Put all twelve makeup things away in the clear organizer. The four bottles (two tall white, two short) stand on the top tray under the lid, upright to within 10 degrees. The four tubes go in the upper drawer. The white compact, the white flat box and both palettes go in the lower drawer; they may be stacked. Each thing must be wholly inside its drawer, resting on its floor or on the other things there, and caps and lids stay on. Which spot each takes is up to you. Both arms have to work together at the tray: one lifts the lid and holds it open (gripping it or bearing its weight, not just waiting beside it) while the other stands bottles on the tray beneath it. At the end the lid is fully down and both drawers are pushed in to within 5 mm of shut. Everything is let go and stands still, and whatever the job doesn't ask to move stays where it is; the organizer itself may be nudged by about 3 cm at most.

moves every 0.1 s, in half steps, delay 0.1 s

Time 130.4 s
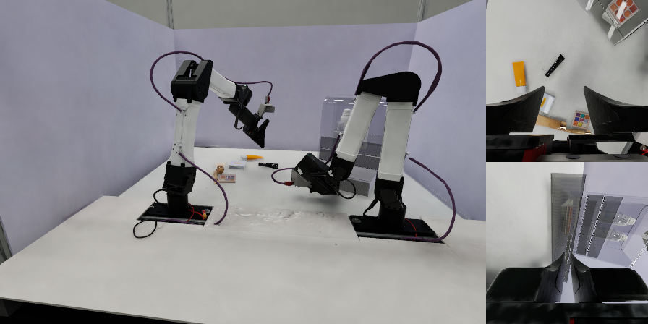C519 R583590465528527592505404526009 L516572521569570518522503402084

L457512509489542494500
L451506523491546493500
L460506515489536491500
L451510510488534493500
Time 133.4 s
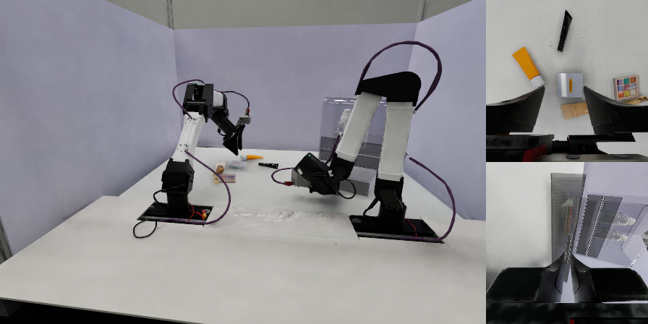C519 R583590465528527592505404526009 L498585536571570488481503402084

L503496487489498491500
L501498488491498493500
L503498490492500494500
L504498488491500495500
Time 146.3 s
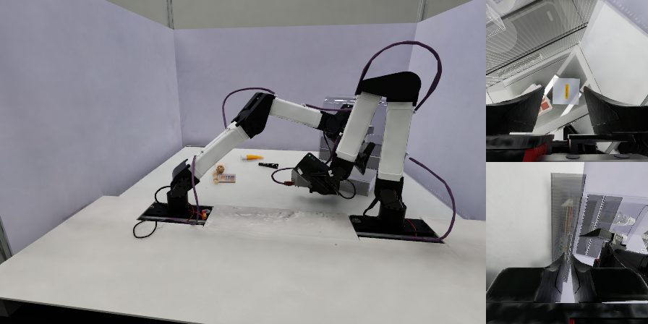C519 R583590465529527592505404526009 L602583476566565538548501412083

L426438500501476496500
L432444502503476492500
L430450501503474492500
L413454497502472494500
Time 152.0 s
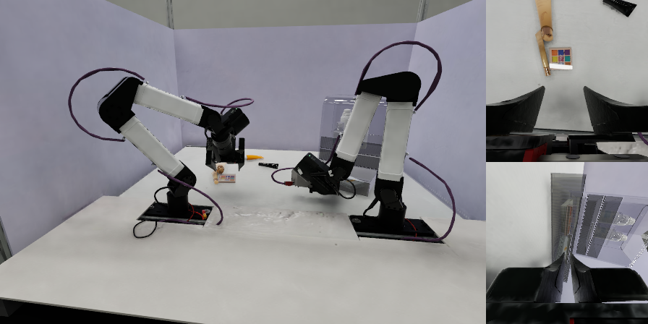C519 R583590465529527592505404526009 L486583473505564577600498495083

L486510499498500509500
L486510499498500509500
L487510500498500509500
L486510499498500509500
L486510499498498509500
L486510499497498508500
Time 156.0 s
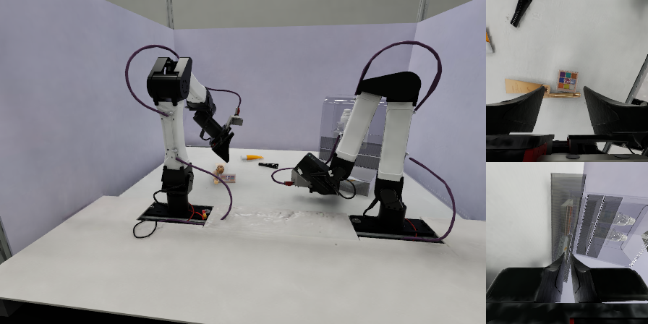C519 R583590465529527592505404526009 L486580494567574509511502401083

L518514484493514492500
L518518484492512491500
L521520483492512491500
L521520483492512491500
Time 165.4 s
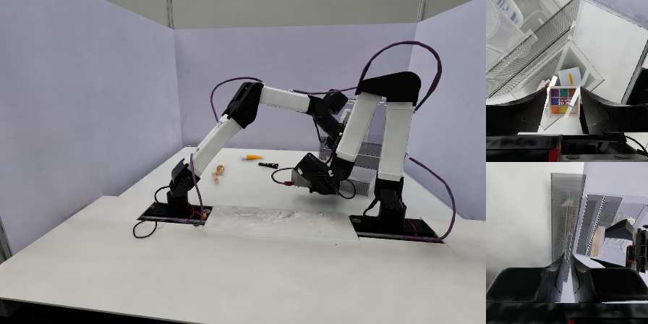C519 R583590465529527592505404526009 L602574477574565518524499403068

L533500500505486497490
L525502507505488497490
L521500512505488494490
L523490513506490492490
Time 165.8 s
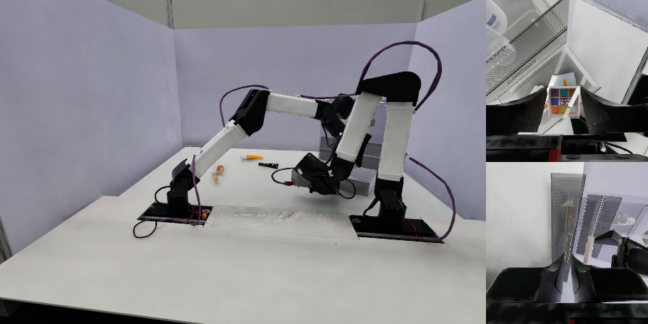C519 R583590465529527592505404526009 L605580474572567518526499403068

L523482513506490489490
L527476514507490488490
L528476512507492488490
L533474510508492486490
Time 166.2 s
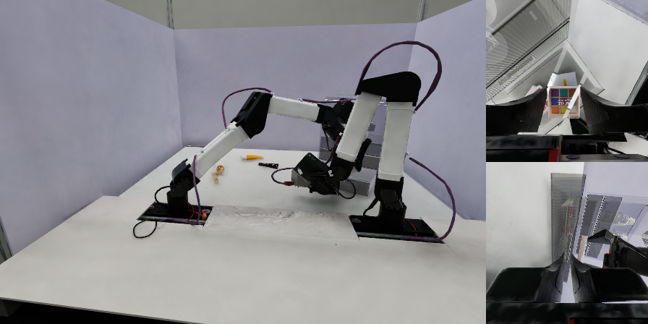C519 R583590465529527592505404526009 L605583475571568519527499404068

L530472511508492486490
L527468511508492486490
L524460514508494486490
L523456516507494485490
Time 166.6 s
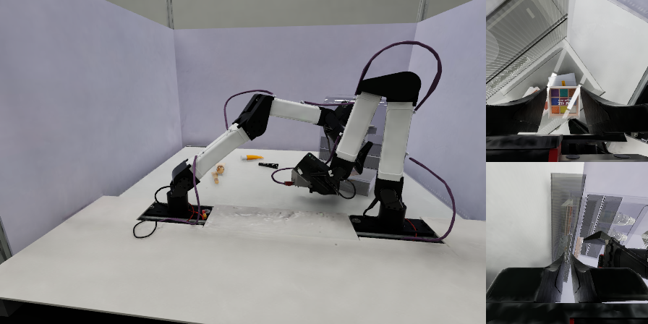C519 R583590465529527592505404526009 L606584474571568519527499404068

L523456516507494485490
L520460516508494486490
L520462516508494486490
L520462516508494486490
L520462516508494486490
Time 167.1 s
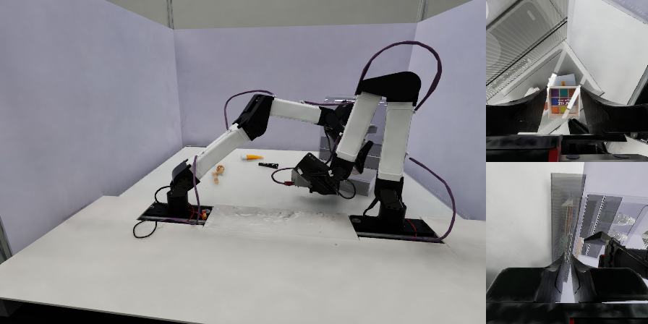C519 R583590465529527592505404526009 L607584474571568519527499404068

L519462515507494488490
L519462515507494488490
L517464514507494488490
L516470512506494489490
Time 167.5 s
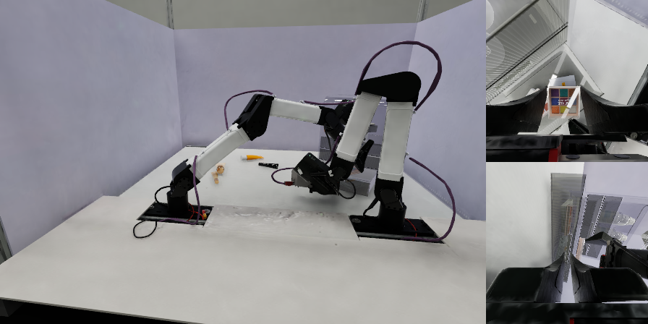C519 R583590465529527592505404526009 L607582475572566520528499404068

L513474513505494491490
L511476511505494491490
L513476510505496491490
L513476510505496491490
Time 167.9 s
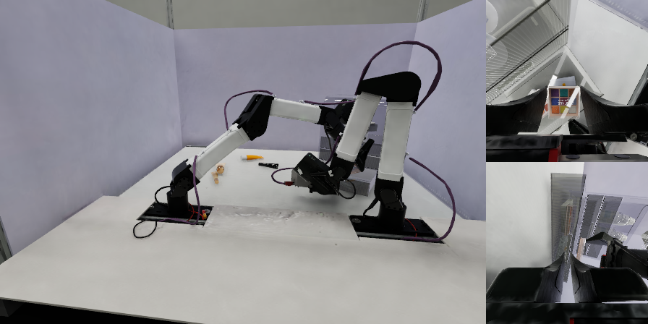C519 R583590465529527592505404526009 L608582475572566521528499404068

L511476509503496492490
L511478509505496494490
L511478509505496494490
L510478510505496494490
L508478509505496494490
L508478509505496494490
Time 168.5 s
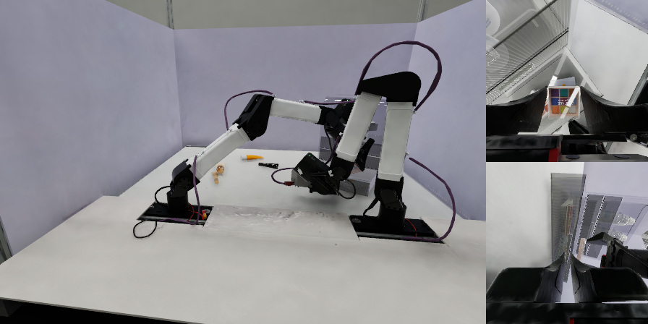C519 R583590465529527592505404526009 L608582475573565521529500404068

L508478509505496494490
L508478509505496494490
L508478509505496494490
L509480507503496492490
L508480506502496494490
L508482503502498494490
L506484502
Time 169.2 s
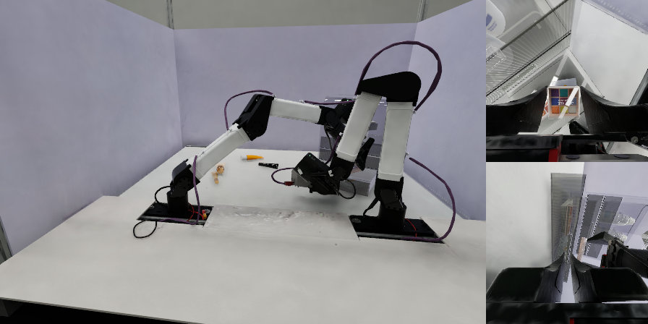C519 R583590465529527592505404526009 L608581476573564523530500405068

L506486499
L506488499
L504506498
L504524498
L501544498500498497490
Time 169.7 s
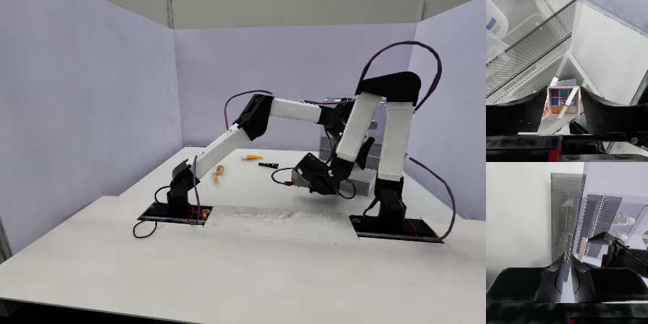C519 R583590465529527592505404526009 L609581476574563524530501405068

L495560496
L495548496
L501530496
L502516497
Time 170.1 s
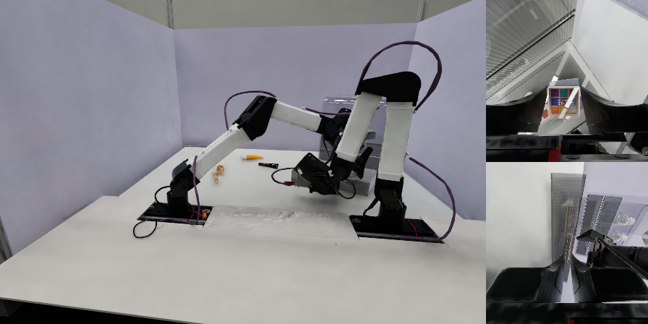C519 R583590465529527592505404526009 L609589476574563524531501405068

L495522496
L494518498
L497510498
L497506498499498502514
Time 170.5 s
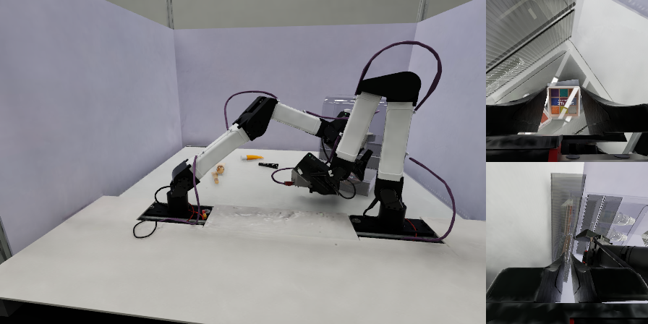C519 R583590465529527592505404526009 L609591476574563524531501405068

L495508496499498502512
L492510497498500503510
L492510497
L494510495
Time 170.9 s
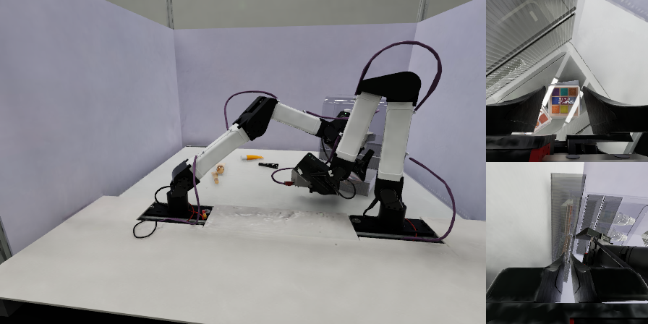C519 R583590465529527592505404526009 L609591476574562525531501405079

L494510495
L494480498
L494450498499500502500
L494432498
L467434507499492502494
L435448515496484505494
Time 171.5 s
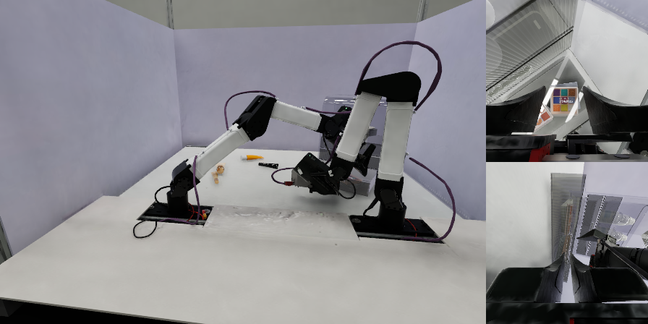C519 R583590465529527592505404526009 L610584477575561525532500405076

L411458519497478508500
L400450523498474503500
L400442536500470497500
L398448545501468496500
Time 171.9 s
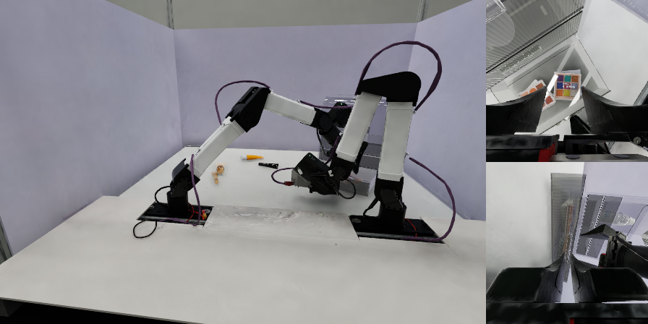C519 R583590465529527592505404526009 L596582477569566531541501409074

L422458540501474496500
R503500502 L423466539501474496500
R507500508 L417472537500472497500
R508500512 L400478536500470500500
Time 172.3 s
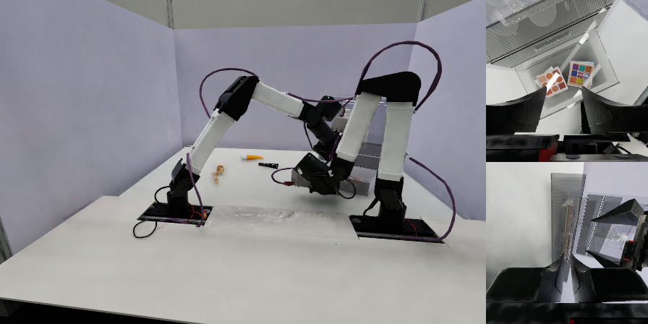C519 R583590465529527592505404526009 L587580481565565538550501413074

R507500511 L417472531501474498500
R508502512 L419464535502472494500
R510504516 L414466534502472494500
R512504520 L399476535500470497500
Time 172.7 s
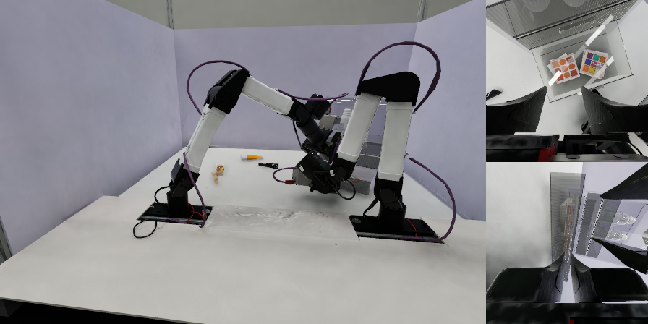C519 R585590467530526592506403526009 L576577485561565546560501420074

R509506517 L414478531500474500500
R510504523 L414476534501474498500
R509504530498494503492 L410482530500472500500
R513504536498494503492 L394492528499470502500
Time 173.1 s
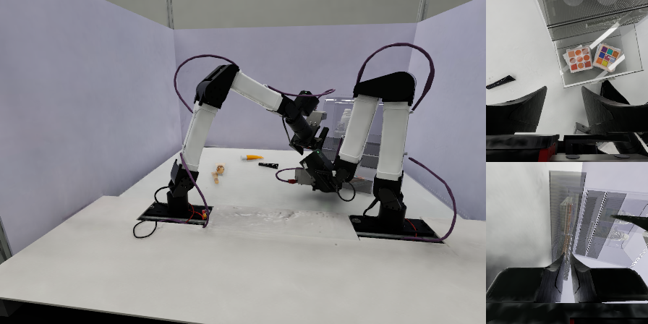C519 R589590470532526591505404526009 L563575490554565553569500428074

R506502531499492504492 L409490525499474502500
R510502539499490504492 L406488528499474502500
R513502548501490506492 L405490527499472502500
R520500562502490507492 L391498526498470503500
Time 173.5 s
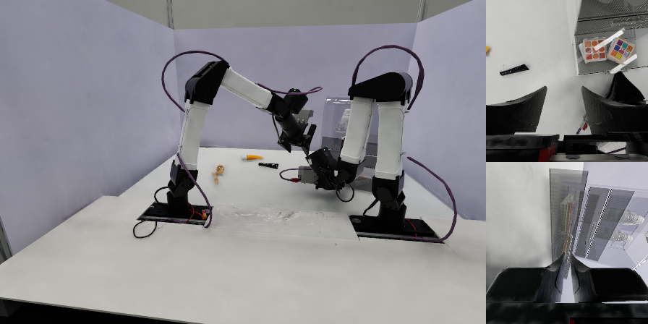C519 R593591474534527590504404527009 L554573493550564558576500435074

R510498551502488507492 L404498521499474504500
R507500552502484507492 L403498520498474506500
R507500556503484510492 L400502520498474506500
R510500564503484510492 L384510521494470508500
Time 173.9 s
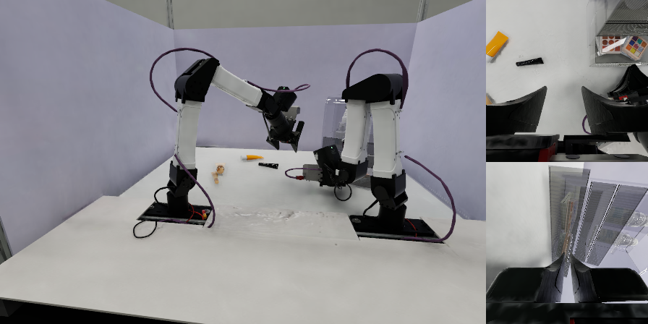C519 R599591481536527589503404528009 L541571498542563565584499446074

R504500557504484511492 L398512516494474508500
R501500554504482511492 L398510516495474506500
R501500554504482511492 L398512513495474506500
R504500559504482511492 L385516513494470508500
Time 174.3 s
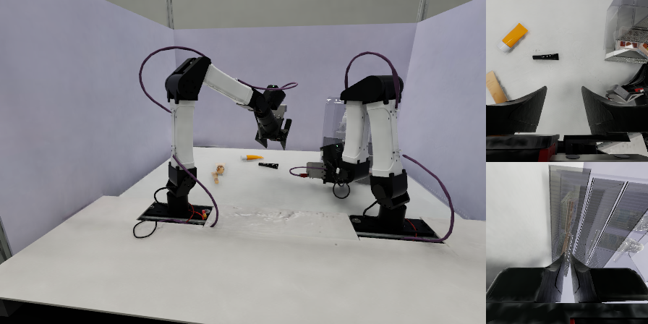C519 R603591486536527589503404528009 L531570502536564568589499455074

R497500552504484511492 L402512511494474508500
R494500549504484511492 L402512511494474508500
R496502548504484511492 L399516509494474508500
R499502553506482512492 L384522511491472508500
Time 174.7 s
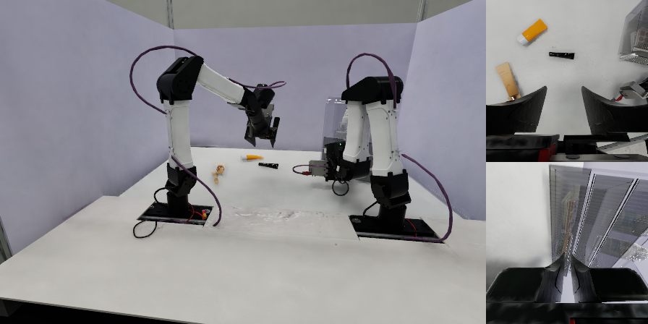C519 R607591491537528589503404529009 L518569506526564572594499467074

R496502548506482512492 L398520506491476508500
R487502536506482512492 L401516506492476507500
R480502522506482512492 L401518503492476507500
R477502520506484512492 L389522504491472508500
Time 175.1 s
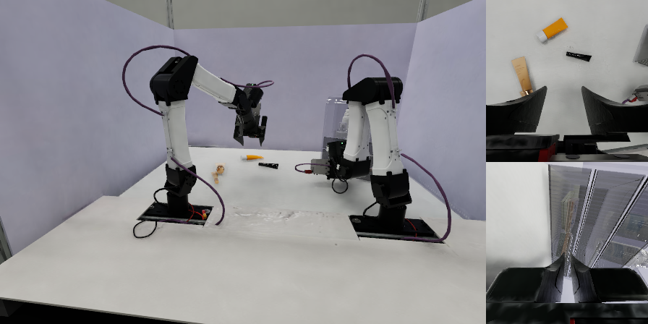C519 R608591494536528589503404529009 L508569510519564574597498477074

R477502520506484512492 L405522501491476508500
R477502520506484512492 L408520501491476508500
R477502520506484512492 L406522500489476507500
R477502520506484512492 L398524501489474507500
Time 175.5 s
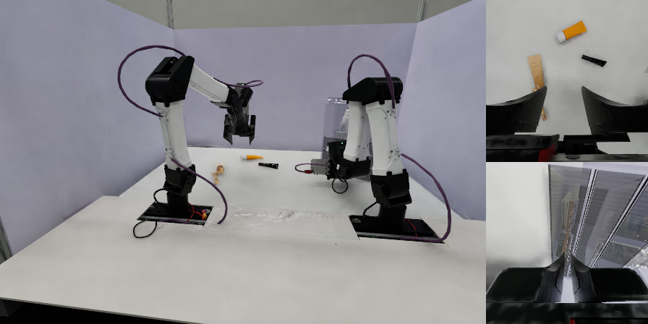C519 R608591494536528589503404529009 L496569514509565576599499489074

R477502520506484512492 L406522497489476507500
R478502518503484512492 L422528492491482505500
R476502517503484512492 L440534488491488505500
R476502517503484512492 L446538488491488505500
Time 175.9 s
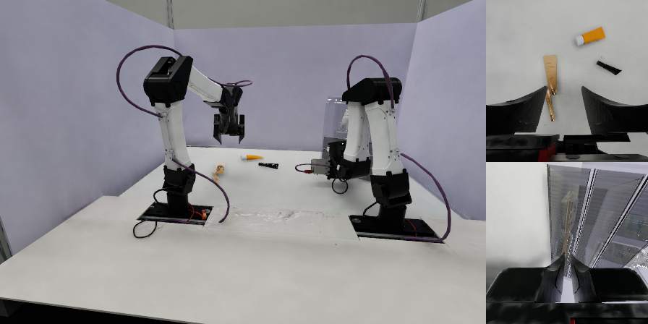C519 R609591494536527589503404528009 L484570517500566575600500501074

R476502517503484512492 L455532490492490504500
R476502517503484512492 L462526493493492502500
R476502517503484512492 L467526494495494503500
R476502517503484512492 L469528494493496502500
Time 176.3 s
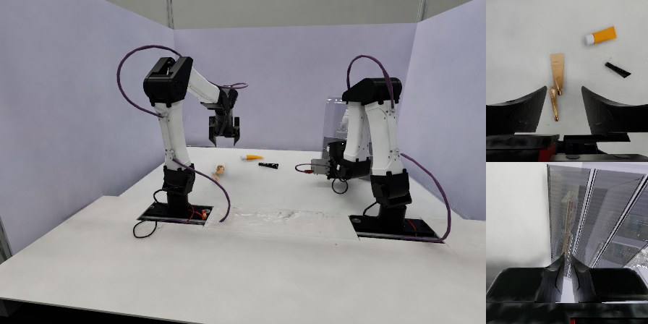C519 R609591494536527589503404528009 L480571518496566575600500505074

R476502517503484512492 L472532490493496502500
R476502517503484512492 L472532490493496502500
R476502517503484512492 L476534489492498504500
R476502517503484512492 L482530488492498504500
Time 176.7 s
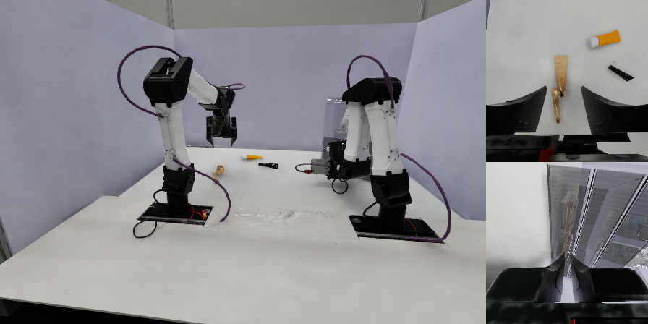C519 R609591494536527589503404528009 L478572518495566575600499508074

R476502517503484512492 L486528489492500504500
R475502516503484512492 L487528487492500504500
R475502516503484512492 L488528486492500504500
R476502517503484512492 L487528484492500504500
R476502517503484512492 L487528484492500504500
R476502517503484512492 L487528484492500504500
R475502516503484512492 L487530484492500504500
R476502517503484512492 L487530484492500504500
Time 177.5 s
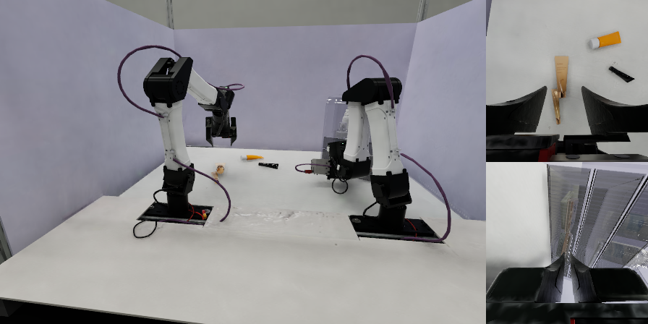C519 R609591494536527589503404528009 L477573518494566575600500508074

R476502517503484512492 L488526486492500504500
R475502516503484512492 L490516490493500502500
R475502516503484512492 L492516491493500502500
R476502517503484512492 L492516491493500502500
R476502517503484512492 L492516491493502502500
R476502517503484512492 L492516491493502502500
R475502516503484512492 L492516491493500502500
